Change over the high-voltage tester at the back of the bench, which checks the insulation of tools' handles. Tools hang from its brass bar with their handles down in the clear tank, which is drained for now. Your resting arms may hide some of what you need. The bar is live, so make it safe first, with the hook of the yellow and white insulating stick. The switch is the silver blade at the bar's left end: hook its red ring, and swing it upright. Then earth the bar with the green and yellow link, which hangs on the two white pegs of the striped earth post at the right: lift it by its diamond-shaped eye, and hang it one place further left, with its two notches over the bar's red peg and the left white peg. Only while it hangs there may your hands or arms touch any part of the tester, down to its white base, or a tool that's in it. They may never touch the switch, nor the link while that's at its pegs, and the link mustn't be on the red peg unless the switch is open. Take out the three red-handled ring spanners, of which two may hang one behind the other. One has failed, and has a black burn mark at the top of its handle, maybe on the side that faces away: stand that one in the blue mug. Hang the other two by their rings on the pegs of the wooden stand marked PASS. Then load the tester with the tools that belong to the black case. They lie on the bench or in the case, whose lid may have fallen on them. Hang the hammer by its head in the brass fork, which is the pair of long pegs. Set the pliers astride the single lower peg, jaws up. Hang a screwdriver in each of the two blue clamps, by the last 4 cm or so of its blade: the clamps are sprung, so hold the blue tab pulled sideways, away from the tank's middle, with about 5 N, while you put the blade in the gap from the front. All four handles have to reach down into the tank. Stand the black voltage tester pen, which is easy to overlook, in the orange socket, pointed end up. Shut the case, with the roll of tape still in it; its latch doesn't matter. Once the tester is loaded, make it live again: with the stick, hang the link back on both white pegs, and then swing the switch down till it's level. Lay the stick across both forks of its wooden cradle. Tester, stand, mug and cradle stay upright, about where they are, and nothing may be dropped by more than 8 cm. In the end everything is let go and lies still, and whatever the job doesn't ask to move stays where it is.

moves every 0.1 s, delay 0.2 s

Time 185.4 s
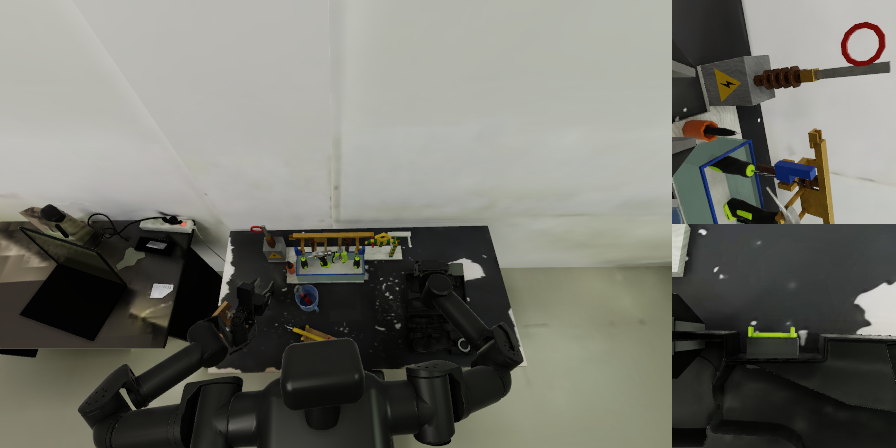C562 R585808356500594535502535406007e611731260 L438776337521550584597500476045e368718235

R499479486518500500495
R499480484518499500495
R499481483517499500495
R499482481517500500495e508485469
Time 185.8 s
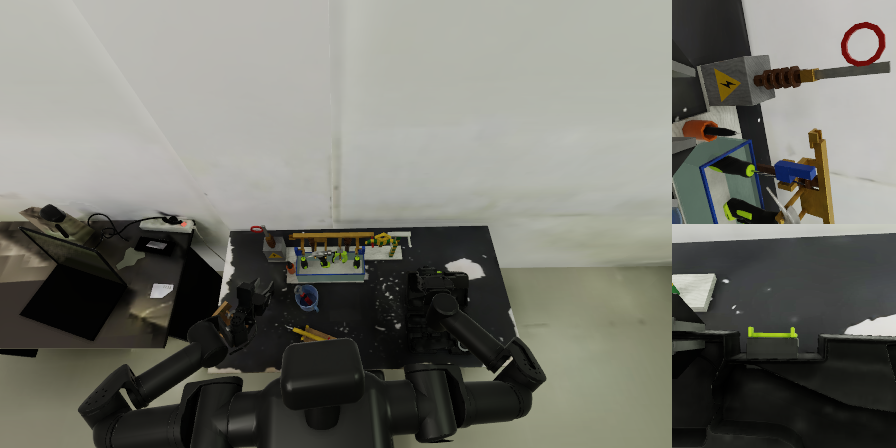C562 R585798352499580560501560420007e617725248 L438776337521550584597500476045e368718235

R499483480517500500495e505489467
R500484478517500500495
R500486477517500500495
R501487476518500500495
